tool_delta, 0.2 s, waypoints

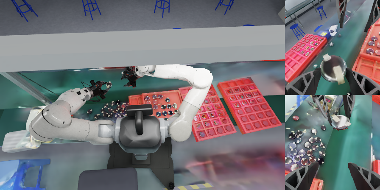R -130 881 562, -66 75 1, -34 -30 89, 52. L -249 888 536, 55 54 64, 58 29 -76, 38. Camera 1253, 0 89 46, 100 0 0

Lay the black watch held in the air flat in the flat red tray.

R533512505501501501501 L532505502487504514462
